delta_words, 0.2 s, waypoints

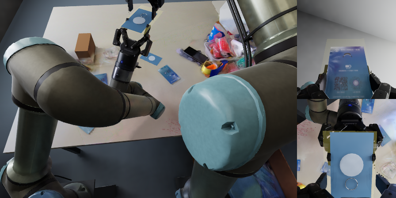R -17 324 526, 0 100 0, -90 0 44, 87. L -31 340 498, 32 -67 67, -90 1 44, 79. Camera 760, 2 88 48, 100 -2 0

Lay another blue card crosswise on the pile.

R right 6 up 6 away 3 ccw 3 L left 1 down 3 near 6 tipnear 1 ccw 4 tipleft 5 close 8
